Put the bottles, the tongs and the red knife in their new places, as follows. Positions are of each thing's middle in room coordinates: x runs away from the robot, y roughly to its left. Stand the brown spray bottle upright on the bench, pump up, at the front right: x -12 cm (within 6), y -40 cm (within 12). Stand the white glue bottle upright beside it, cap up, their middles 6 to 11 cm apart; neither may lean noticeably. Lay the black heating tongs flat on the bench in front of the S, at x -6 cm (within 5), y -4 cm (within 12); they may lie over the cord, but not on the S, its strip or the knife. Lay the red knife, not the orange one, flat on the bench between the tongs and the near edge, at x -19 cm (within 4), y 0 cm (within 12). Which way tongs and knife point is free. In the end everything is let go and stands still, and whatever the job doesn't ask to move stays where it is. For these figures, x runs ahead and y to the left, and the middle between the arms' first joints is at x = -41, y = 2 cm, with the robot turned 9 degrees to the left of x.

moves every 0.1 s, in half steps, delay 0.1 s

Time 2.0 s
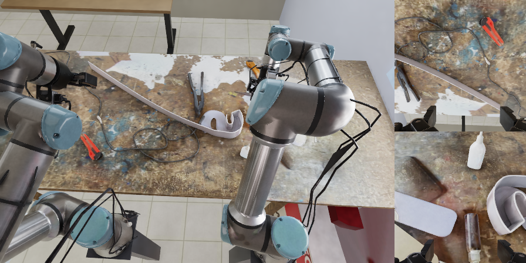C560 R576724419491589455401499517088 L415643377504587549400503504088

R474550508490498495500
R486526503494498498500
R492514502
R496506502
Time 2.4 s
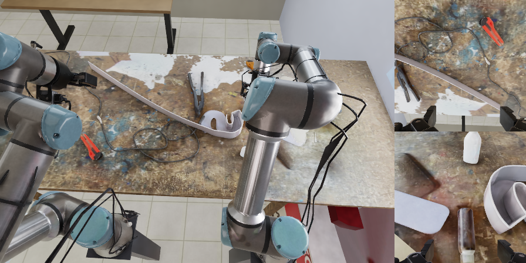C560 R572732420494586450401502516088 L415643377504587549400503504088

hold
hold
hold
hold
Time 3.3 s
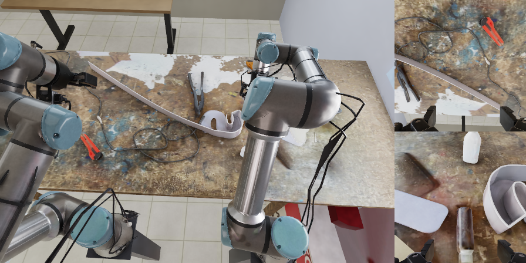C560 R572732420494586449401502515081 L415643377504587549400503504088

R497536482500500498478
R499542478500500498494
R499544476
R499538478
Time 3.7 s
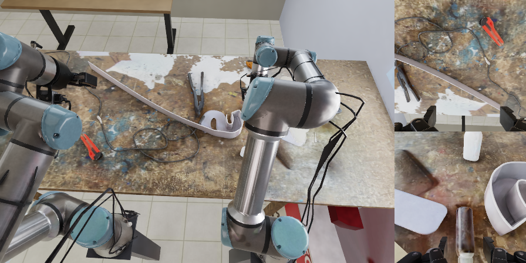C560 R571736418495586449401502514054 L415643377504587549400503504088

R499534480
R499530482
R499524486500500500460
R499518490500500500460
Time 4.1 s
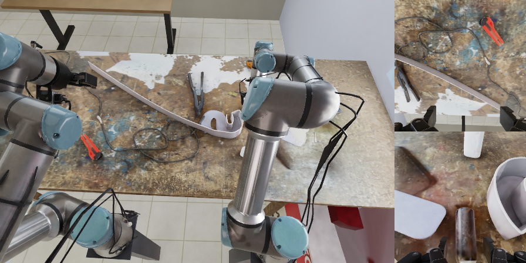C560 R571741416495586449401503514054 L415643377504587549400503504088

R500510492502500500460
R500506496
R500504496500500500460
R502500498500500500470
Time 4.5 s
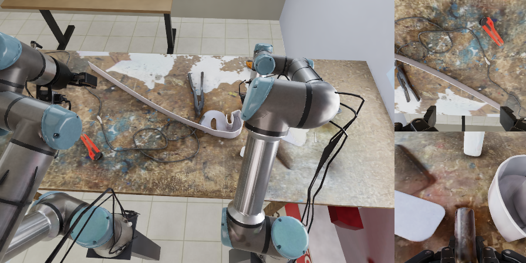C560 R571742415495586450401503514030 L415643377504587549400503504088

R496490492500500500470
R491480488500500500470
R487470485
R483462481
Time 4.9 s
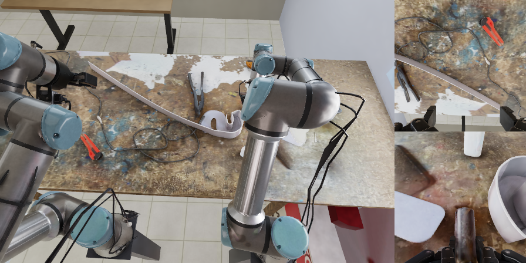C560 R571742415495586449401503514030 L415643377504587549400503504088

R481458481
R483464483
R487462485499512488490
R493460486497524476490
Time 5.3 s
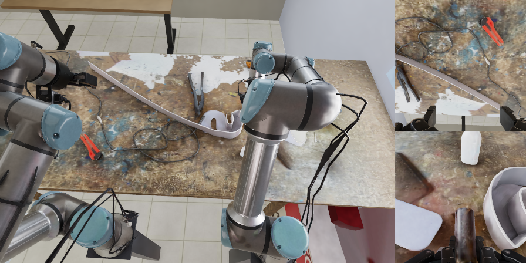C560 R569737413495586449401503514030 L415643377504587549400503504088

R499458486496536466490
R503454488496542458490
R503452490495546454490
R506452492495548452490
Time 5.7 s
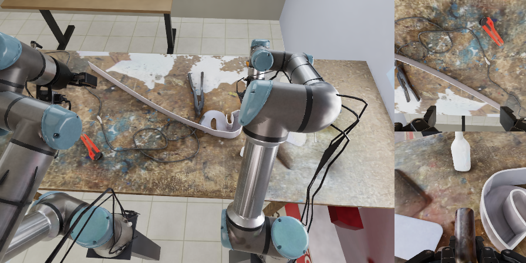C560 R568733411499585448405515526030 L415643377504587549400503504088

R506452492495550450490
R506452492495550450490
R505452490495550450490
R505452490495550450490
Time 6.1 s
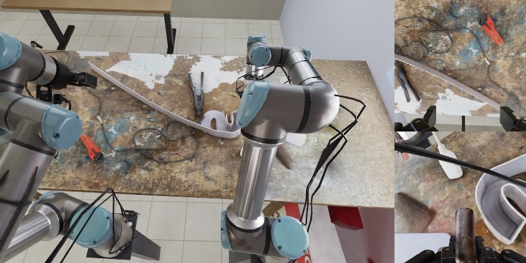C560 R569728410506584445417534544030 L415643377504587549400503504088

R505452490495548450490
R505452490495548450490
R504464492496536462490
R502476494498526474490
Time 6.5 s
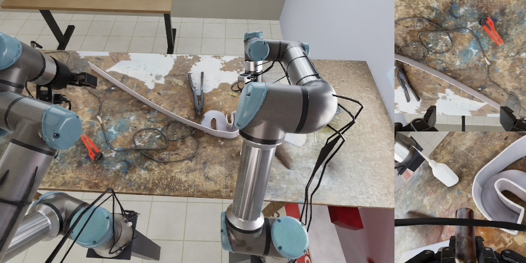C560 R569722409511581442436550558030 L415643377504587549400503504088

R502486498499514486490
R502492498500508492490
R502496500
hold
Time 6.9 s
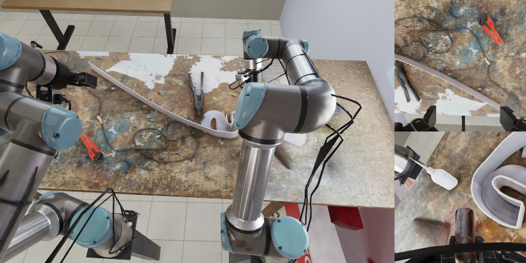C560 R569720408513579440445556562030 L415643377504587549400503504088

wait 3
R502500498
R508500494500506496490
R517502485500512492490
R529504474499522486490
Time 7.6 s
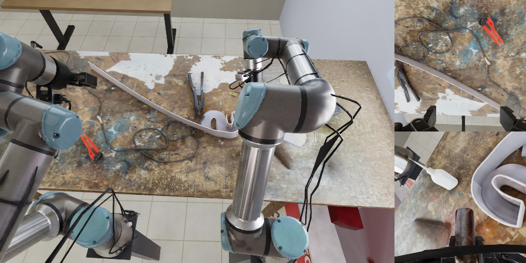C560 R570720408513579440446557563030 L415643377504587549400503504088

R542504461499530480490
R553504451498538472490
R565506440498546466490
R572508430496554460490
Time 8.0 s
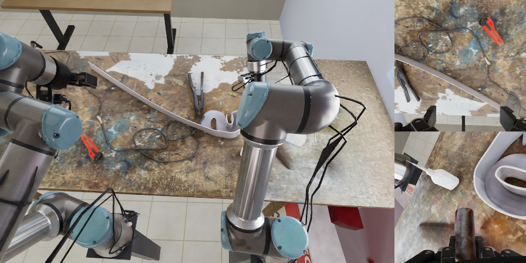C560 R574721404512577438458561568030 L415643377504587549400503504088

R579510417495560454490
R583510407495566450490
R586510397495570446490
R586510387492574440490
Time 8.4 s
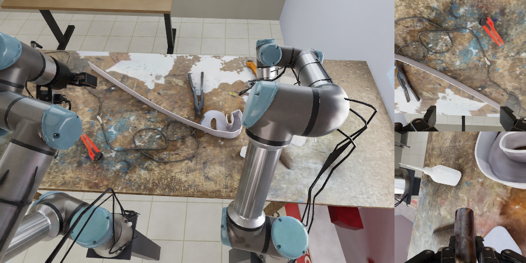C560 R583722395511574434487567573030 L415643377504587549400503504088

R585512379492576438490
R581512371490578434490
R576512365488580433490
R572510362488580431490
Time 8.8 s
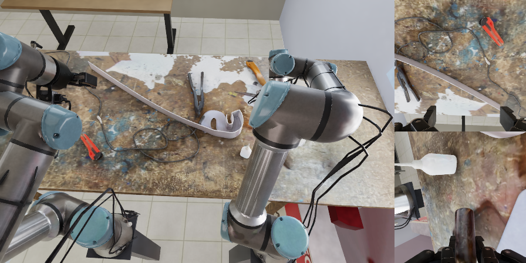C560 R593723381507569428527568568030 L415643377504587549400503504088

R566510358486578429490
R558510356486576429490
R550510357484574429490
R542508357484572429490
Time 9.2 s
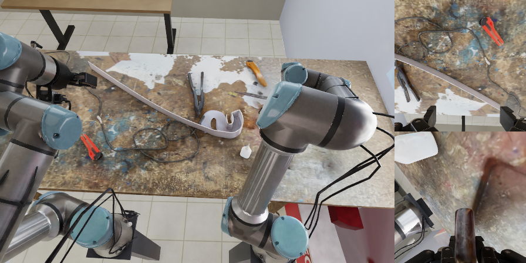C560 R601725365502564423565557549030 L415643377504587549400503504088

R534508360482568431490
R528508366482564433490
R521506373482560437490
R515506381483554441490
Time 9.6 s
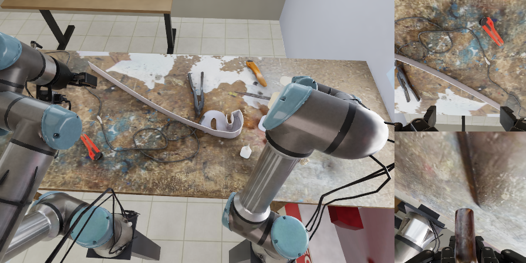C560 R606726348497558419590537523030 L415643377504587549400503504088

R510504389485550445490
R504504402485544451490
R501504414487538457490
R500504426488532463490
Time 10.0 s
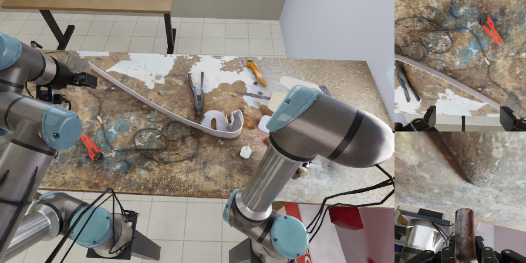C560 R607726335492553416599516501030 L415643377504587549400503504088

R499502442490526471490
R498502458493518478490
R498500472495512486490
R499500484498506492490
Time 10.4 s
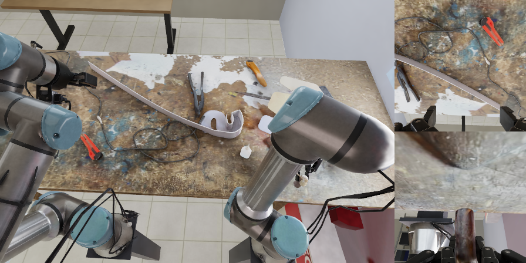C560 R607727327490551415599502490030 L415643377504587549400503504088

R499500490
R500500494
hold
hold
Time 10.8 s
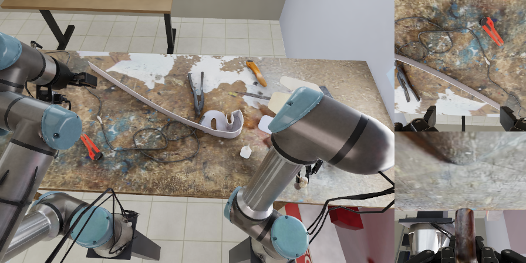C560 R607727326489550414599500488030 L415643377504587549400503504088

hold
R500512498
R500524498
R500526500
R500528500
R500528500
R500524500
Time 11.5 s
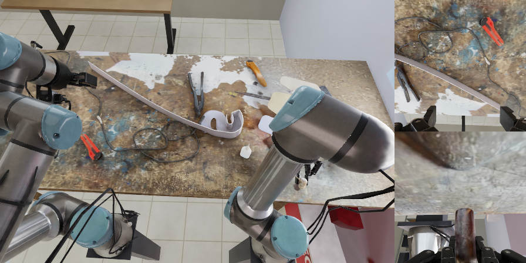C560 R607729326490551414599500488030 L415643377504587549400503504088

R500520500
R500514500500500502528
R500508500500500502528
R500504502500500502528
